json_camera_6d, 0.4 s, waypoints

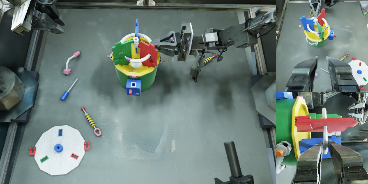R 45 -143 796, -99 10 -2, -3 -42 -91, 8. L -199 -169 673, 65 34 68, -2 90 -44, 17. Camera 836, -1 -44 -90
{"right": {"position": [0.045, -0.143, 0.796], "rotation": [0.102, 0.903, -0.418, -0.028, -0.417, -0.908], "gripper": 0.008}, "left": {"position": [-0.199, -0.169, 0.673], "rotation": [0.761, -0.267, -0.591, -0.022, 0.900, -0.436], "gripper": 0.017}}

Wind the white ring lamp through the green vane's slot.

{"right": {"position": [0.043, -0.145, 0.798], "rotation": [0.102, 0.901, -0.421, -0.028, -0.421, -0.907], "gripper": 0.000}, "left": {"position": [-0.198, -0.169, 0.673], "rotation": [0.760, -0.268, -0.592, -0.022, 0.900, -0.436], "gripper": 0.018}}
